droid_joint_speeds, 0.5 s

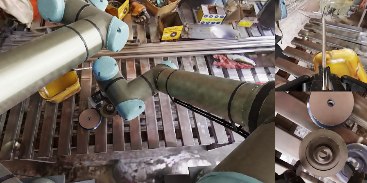R joints 122 -73 118 -135 -90 92, 352 46 34, 0 0 -100, 87 50 0, 82. L joints 53 -74 93 -70 -75 25, 443 248 194, -32 59 -74, 91 41 -7, 8. Camera 73 -15 776, 42 -6 -91, -6 -100 3

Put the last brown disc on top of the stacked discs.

[0.29, 0.19, -0.23, 0.03, 0.00, 0.29, 0.10, 0.00, 0.00, 0.00, 0.00, 0.00, 0.00, 1.00]
